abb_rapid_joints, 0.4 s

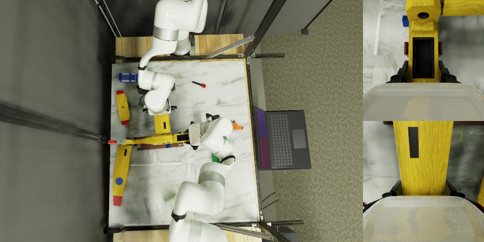R joints -14 1 -48 0 50 160, 108 -124 119, -1 -6 -100, 100 7 -1, 76. L joints -13 26 -76 31 64 56, -20 11 97, 50 4 -87, 6 -100 -1, 44. Camera 16 134 1284, -1 -17 -98, -100 3 0
T_ROB_R: MoveAbsJ [-13.6,1.5,-48.5,0.2,50.1,160.1], vmax, fine, tool0;
T_ROB_R: g_MoveTo 76.0;
T_ROB_L: MoveAbsJ [-13.4,25.6,-75.7,30.7,64.1,55.9], vmax, fine, tool0;
T_ROB_L: g_MoveTo 43.9;

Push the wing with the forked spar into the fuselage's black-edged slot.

T_ROB_R: MoveAbsJ [-13.3,2.9,-50.1,0.2,50.4,160.5], vmax, fine, tool0;
T_ROB_R: g_MoveTo 35.2;
T_ROB_L: MoveAbsJ [-13.4,25.6,-75.7,30.6,64.2,55.9], vmax, fine, tool0;
T_ROB_L: g_MoveTo 0.0;
